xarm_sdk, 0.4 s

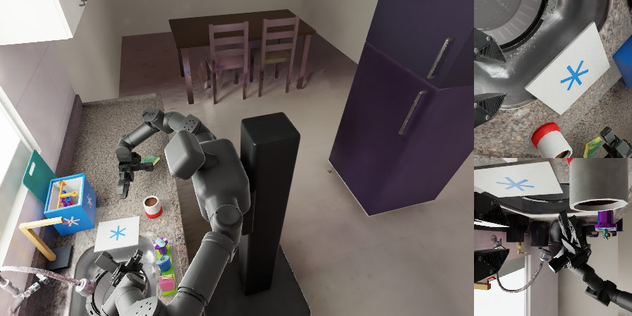R 394 -270 130, 17 99 0, 0 0 100, 30. L 357 26 54, 4 -77 -64, -74 -46 50, 40. Camera 96 690 1164, -19 -70 -69, -96 26 0
right.set_servo_cartesian([394.4, -269.7, 129.8, 90.1, 0.1, 170.3])
right.set_gripper_position(239)
left.set_servo_cartesian([356.8, 25.5, 54.0, 142.1, -35.6, -33.8])
left.set_gripper_position(317)

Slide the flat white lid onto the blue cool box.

right.set_servo_cartesian([394.4, -269.7, 129.8, 90.1, 0.1, 170.4])
right.set_gripper_position(233)
left.set_servo_cartesian([366.5, 3.5, 41.3, 137.4, -33.3, -27.0])
left.set_gripper_position(310)
